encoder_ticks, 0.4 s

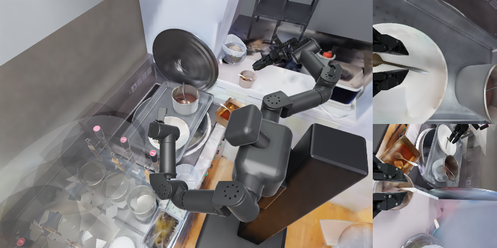R joints -87 -139 86 -86 -58 14 78, 160 -690 314, 72 29 -63, 34 -94 -5, 21. L joints -59 6 -57 -89 8 75 -43, 525 -122 111, 22 -52 -82, -95 -29 -8, 33. Camera 68 511 1187, 26 -55 -80, -90 -43 0
1053,469,3021,1074,1386,2209,2937,21,1371,2119,1395,1030,2143,2896,1556,33

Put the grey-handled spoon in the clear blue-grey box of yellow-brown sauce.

1053,469,3021,1074,1386,2209,2937,23,1369,2127,1387,1053,2208,2872,1606,33
